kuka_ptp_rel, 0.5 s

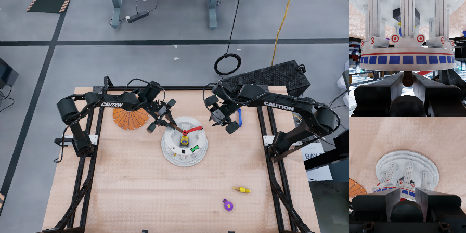R joints -28 85 64 -49 -20 -61, 101 -147 156, -15 44 -88, -80 -58 -15, 22. L joints 31 104 57 6 59 39, 81 29 152, -54 -76 -36, 82 -58 1, 13. Camera -265 1 1040, 41 3 -91, 1 -100 -2

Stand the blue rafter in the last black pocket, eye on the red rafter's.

R: PTP_REL {A1 -2.38, A2 -2.83, A3 -4.34, A4 0.47, A5 1.10, A6 -7.84}
R: GRIP(22.4)
L: GRIP(0.0)
